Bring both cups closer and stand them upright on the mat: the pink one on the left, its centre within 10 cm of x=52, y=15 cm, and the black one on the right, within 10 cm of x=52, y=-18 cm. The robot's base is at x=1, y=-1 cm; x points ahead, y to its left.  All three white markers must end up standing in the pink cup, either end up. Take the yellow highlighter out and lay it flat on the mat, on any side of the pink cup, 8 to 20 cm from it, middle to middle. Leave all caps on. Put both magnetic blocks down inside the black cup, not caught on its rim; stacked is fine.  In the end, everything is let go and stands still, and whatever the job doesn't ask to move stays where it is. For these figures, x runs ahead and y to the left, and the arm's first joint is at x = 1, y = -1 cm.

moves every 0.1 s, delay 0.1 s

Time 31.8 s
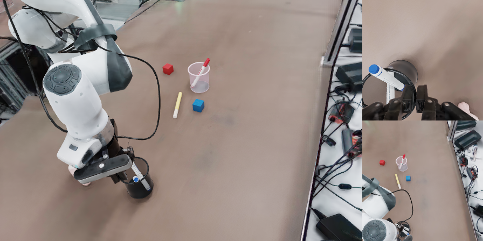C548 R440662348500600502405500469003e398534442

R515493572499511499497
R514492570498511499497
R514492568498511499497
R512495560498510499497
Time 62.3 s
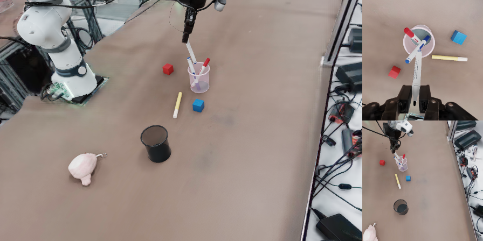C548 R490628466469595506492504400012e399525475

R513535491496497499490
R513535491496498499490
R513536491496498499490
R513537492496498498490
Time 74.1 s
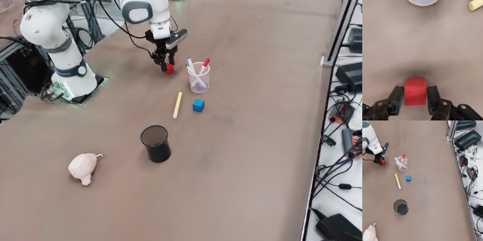C548 R466681497500600501439500421035e394522482

R498499501500499500466
R498499501500499500466
R499498501500499500466
R499498501
R499498501
R499498501
R499498501
R498486500
R498475499
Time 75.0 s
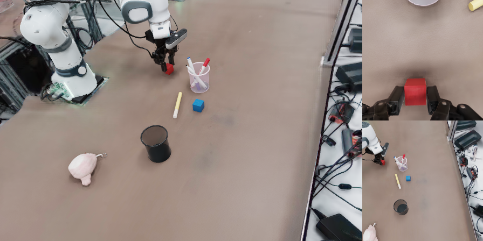C548 R466680497500600501439500421035e393522482

R497468478500500501490
R495465458500501501490
R493468437501502501490
R492472426502503501490
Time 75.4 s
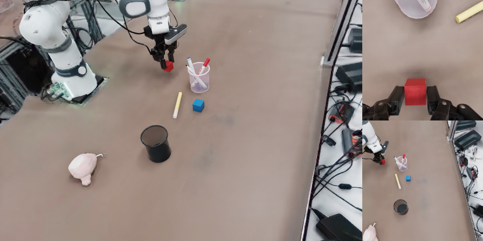C548 R467673490501600499438499421035e386520481

R492475423502503501490
R493477425503503501490
R495478427503502501490
R496479428503502502490
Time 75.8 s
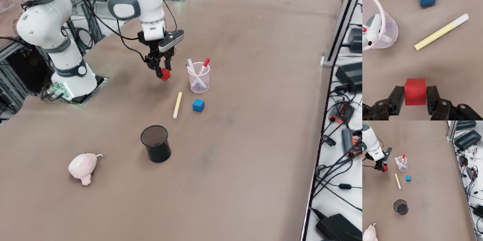C548 R465665465501600498435499424035e377518478

R498478427503501502490
R501477425502501502490
R503477423502501501490
R503477422
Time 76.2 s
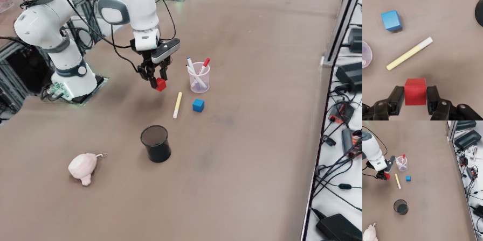C548 R462659443501600499432500426035e373518476

R502478421501501502490
R503480420501501503490
R504483418501501503490
R506486417502500503490
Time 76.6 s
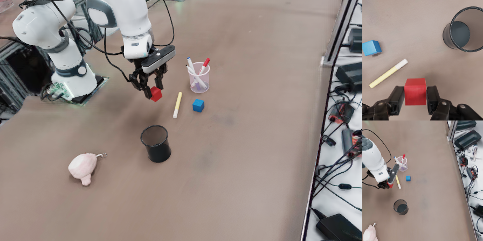C548 R460650420503600499430501429035e373518473

R506490415502500504490
R508492415502500504490
R510505428501500506490
R512517441499500507490
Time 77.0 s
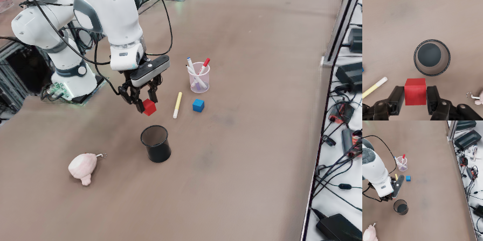C548 R458643396502600497428500431035e377519468

R513532464502499504490
R512543480505498501490
R511536489505497500490
R511526491504498499490
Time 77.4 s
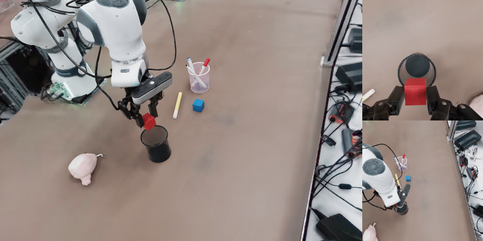C548 R458648386499600497427498431035e385522462

R512515493503498499490
R513509494502498499490
R513507494502498499490
R512508495502498499490
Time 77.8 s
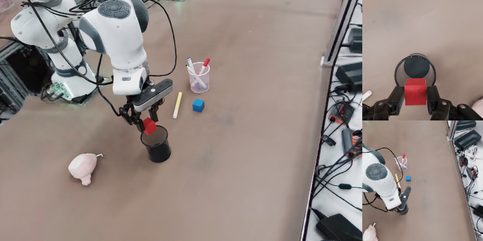C548 R458651385499600498427498431035e387522461

R512509495502498499490
R512509496503498499490
R512509496503499499490
R512509496503499499490
R511509495
R511509495
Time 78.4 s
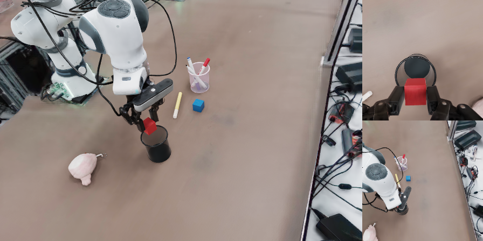C548 R458651385499600498427498431035e387523461

R511509495
R511509495
R511509496502498499490
R509509495
R506509496
R505507497
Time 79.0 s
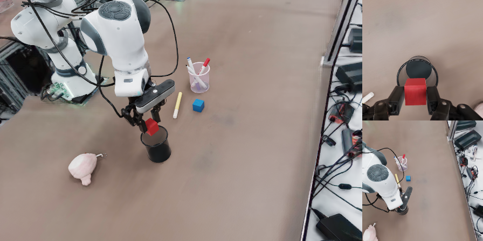C548 R460652385500600499428500431035e388523460

R504506498
R504505499
R504505499
R503505499
R503505499
R503505499
R503505499
R503508499
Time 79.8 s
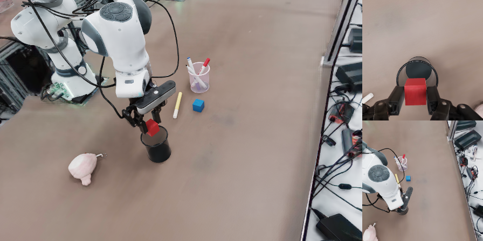C548 R460652384500600499428500430035e389523460

R503511499
R503511498
R502512498
R502512498
